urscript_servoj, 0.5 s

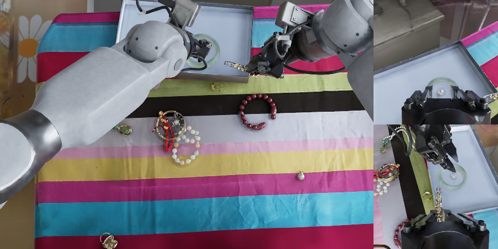R joints 12 56 -49 54 26 -26 -63, 658 -136 69, 14 48 -87, 96 -30 -1, 11. L joints -28 -80 87 -56 -116 30 -12, 732 -38 64, 49 -30 -82, -52 -85 -1, 33. Camera 170 13 1119, 33 -1 -94, -4 -100 0
servoj([0.2038, 0.9832, -0.8545, 0.9350, 0.4581, -0.4507, -1.0940]) # right
rq_move(222) # right
servoj([-0.4943, -1.3984, 1.5159, -0.9719, -2.0159, 0.5317, -0.2051]) # left
rq_move(160) # left

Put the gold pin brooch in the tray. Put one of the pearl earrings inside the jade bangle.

servoj([0.2203, 1.1628, -0.7979, 0.7075, 0.4999, -0.6189, -0.9562]) # right
rq_move(255) # right
servoj([-0.5455, -1.2178, 1.5134, -1.3078, -2.0530, 0.4662, -0.3610]) # left
rq_move(94) # left
